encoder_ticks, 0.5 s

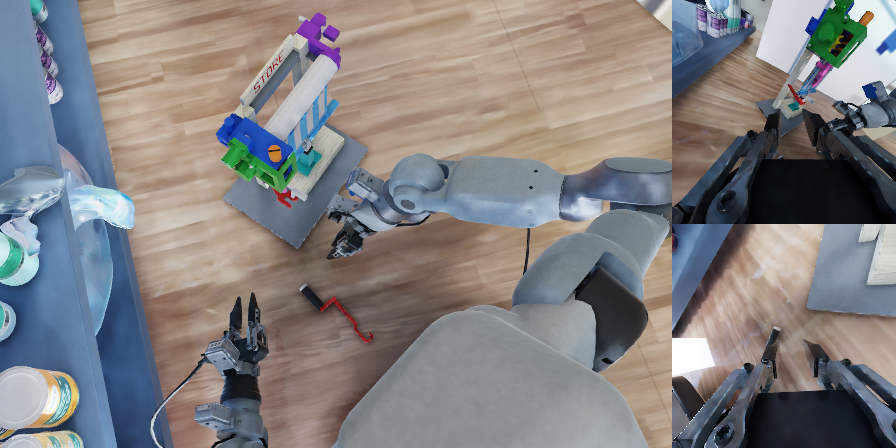R joints -64 39 -5 95 57 -41 -10, 342 -181 116, 22 49 -84, 40 -83 -38, 34. L joints 86 -58 -5 -104 -43 0 14, 368 20 252, 69 -67 -27, -50 -71 50, 30. Camera 116 44 1433, 19 -20 -96, -72 -69 0
1324,2490,1987,3133,2700,1578,1935,34,3029,1384,1991,864,1564,2054,2204,30

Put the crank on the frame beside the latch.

1648,2494,1573,3137,3218,1577,2378,34,3029,1384,1991,864,1564,2054,2204,30
